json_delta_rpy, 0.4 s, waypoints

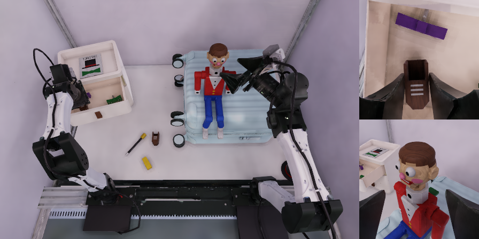R 314 -173 451, 71 68 20, 69 -72 0, 84. L 357 442 205, 54 28 -79, 44 -90 -2, 31. Camera -198 -24 971, 52 4 -85, 1 -100 -4

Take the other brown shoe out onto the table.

{"right": {"position": {"x": -0.2, "y": 0.4, "z": -0.8}, "rotation": {"roll": 0.4, "pitch": 0.2, "yaw": -0.3}, "grip": 1.00}, "left": {"position": {"x": -31.1, "y": -39.9, "z": 91.1}, "rotation": {"roll": 0.9, "pitch": -2.5, "yaw": 0.1}, "grip": 0.00}}
